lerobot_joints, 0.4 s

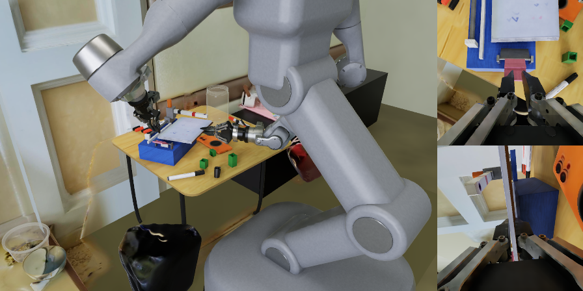R joints -68 75 -5 54 100 -2 -51, 396 -33 81, 84 54 0, -1 0 -100, 11. L joints 41 -34 18 -99 -18 31 39, 396 182 152, 19 -46 -87, -92 -40 1, 13. Camera -568 827 713, 62 -62 -48, -70 -71 0
{"right_j1.pos": -68.4, "right_j2.pos": 75.0, "right_j3.pos": -5.0, "right_j4.pos": 54.1, "right_j5.pos": 99.8, "right_j6.pos": -1.8, "right_j7.pos": -50.8, "right_grip.pos": 12, "left_j1.pos": 41.1, "left_j2.pos": -34.1, "left_j3.pos": 18.5, "left_j4.pos": -99.3, "left_j5.pos": -17.6, "left_j6.pos": 31.2, "left_j7.pos": 38.8, "left_grip.pos": 14}

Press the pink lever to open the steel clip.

{"right_j1.pos": -67.4, "right_j2.pos": 74.9, "right_j3.pos": -6.1, "right_j4.pos": 53.1, "right_j5.pos": 100.2, "right_j6.pos": -1.6, "right_j7.pos": -51.3, "right_grip.pos": 0, "left_j1.pos": 41.3, "left_j2.pos": -34.6, "left_j3.pos": 18.8, "left_j4.pos": -98.2, "left_j5.pos": -17.2, "left_j6.pos": 30.4, "left_j7.pos": 38.4, "left_grip.pos": 14}
